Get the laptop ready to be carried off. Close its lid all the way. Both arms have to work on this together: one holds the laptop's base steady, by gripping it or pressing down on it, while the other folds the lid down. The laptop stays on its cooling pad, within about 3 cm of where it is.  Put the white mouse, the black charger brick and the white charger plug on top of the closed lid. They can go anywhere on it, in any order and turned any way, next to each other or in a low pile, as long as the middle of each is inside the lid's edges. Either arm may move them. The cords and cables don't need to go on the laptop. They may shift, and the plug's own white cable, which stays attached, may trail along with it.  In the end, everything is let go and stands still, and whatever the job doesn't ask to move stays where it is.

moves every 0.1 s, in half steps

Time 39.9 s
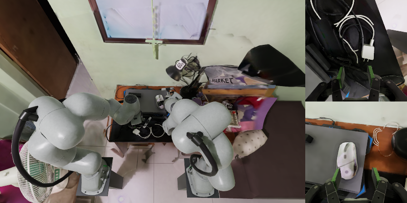C559 R526761408490578562599500516073e545633303 L471776365499600499453499412056e419626306

R505498487 L499506459502508498500
R503498487 L498504466502508500500
R502498489 L497502470504506499500
R500498490 L500500471504506499500
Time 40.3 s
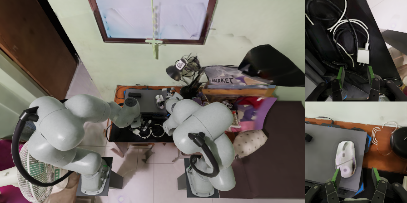C559 R527761407490578562599500516073e546633302 L471778361500600499451499413056e420626305

R500498490 L500500471504506499500
R500498490 L498500472502506500500
R498498490 L497498478
R496498493 L498496484
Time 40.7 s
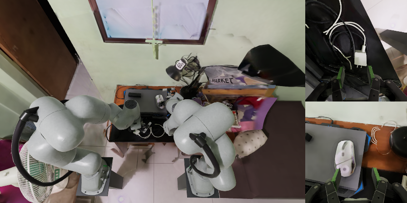C559 R528761406490578562599500516073e547632302 L471779359500600499449498414056e420626305

R496498493 L499494488
R495500495 L500494490
R497500495 L500494490
R497500495 L500494490
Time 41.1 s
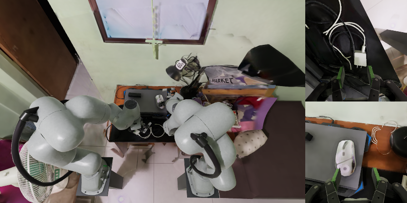C559 R527761406490578561599500517073e548632302 L471778359500600499449499414056e420626304

R497500497 L498494490
L496494493
L495496497
hold
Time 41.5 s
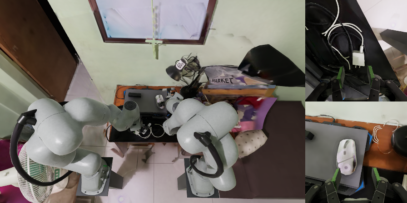C559 R527760405489579560598501518073e550631302 L471778358500600500448500414056e420625302

hold
hold
L502502502
L502502502
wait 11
L503522493500498500500
L503538487
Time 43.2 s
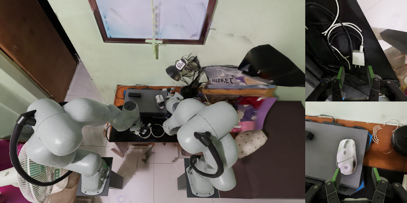C559 R527760405489579560598501518073e550631302 L471778358500600500448500414056e420625302

L502548481500496500500
L498542482
L495540489
L491536496
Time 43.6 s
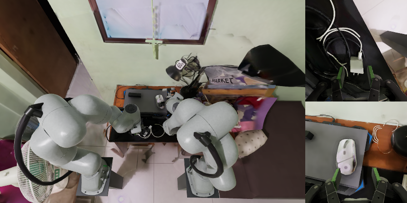C559 R527761405489579560598501518073e549631302 L472784355501600499449500414056e421627309

L490532500
L492528500
L496526499
L498524498
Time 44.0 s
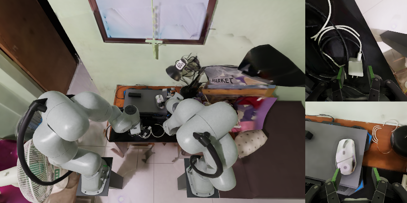C559 R527761405489579560598500518073e549631302 L471787355500600499449500414056e422628314

L502524500
L504520499
L506516499
L506510501
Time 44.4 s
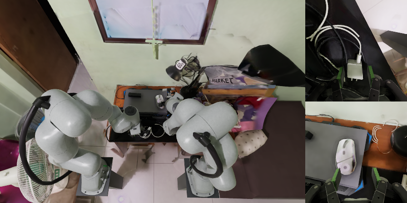C559 R527761405489579560598500518073e549631302 L470790355500600499450499414056e422630317

L504506501
L502504502
hold
hold
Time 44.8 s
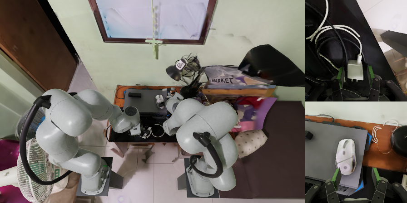C559 R527761405489579560598500518073e549631302 L471790355500600500450500414056e423630318

hold
hold
hold
hold
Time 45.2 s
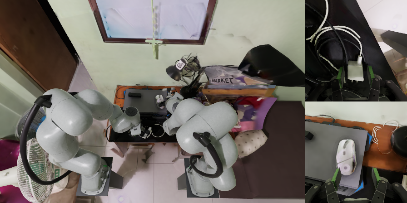C559 R527761405489579560598500518073e549631302 L471790355500600500450500413056e423630318

hold
hold
L500498500500500500460
L500498500500500500460
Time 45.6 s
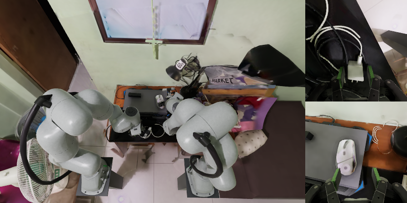C559 R527760405489579560598500517073e549631302 L471790355500600500450500413048e423630318

L500498500500500500460
L500498500500500500460
L500500498500500500465
L500500498500500500465
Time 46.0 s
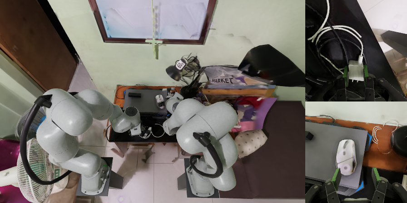C559 R527760405489579560598500517073e549631302 L471790355500600500450500413035e423630317

L500500498500500500465
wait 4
L500460498
L498422500
L495390532
L483368568505502505490
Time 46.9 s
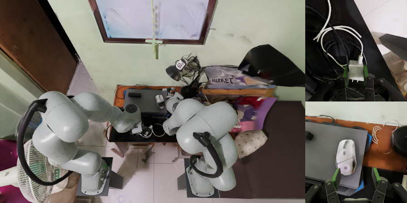C559 R527760405489579560598500517073e549631302 L473783356502600497451499413035e421628311

L477394563508502506490
L484430538505502503490
L490466510
L491488498
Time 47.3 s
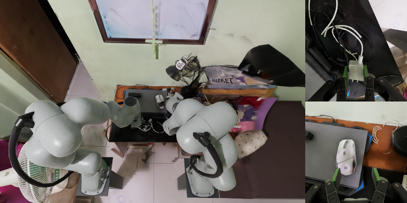C559 R527761405489579560598500518073e549631302 L472773363500600502451502413035e419625300

L492494494
L492494494
L493492497
L496492499
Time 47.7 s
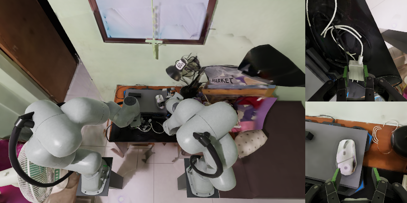C559 R527761405489579560598500518073e549631302 L471773362501600500450500413035e419625300

L496492501
L498492502
L498494502
L498496500
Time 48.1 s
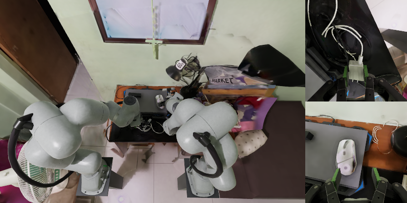C559 R527761405489579560598500517073e549631302 L471772363500600500450500413035e419625299

hold
hold
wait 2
L500502529500512500490
L501502559500524500490
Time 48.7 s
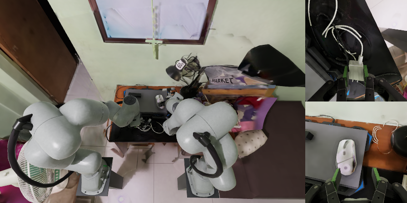C559 R527761405489579560598500517073e549631302 L471772364500600500447501415035e419625299

L503502565500526500490
L507504585498530502490
L511510594496534501490
L513516583494530501490
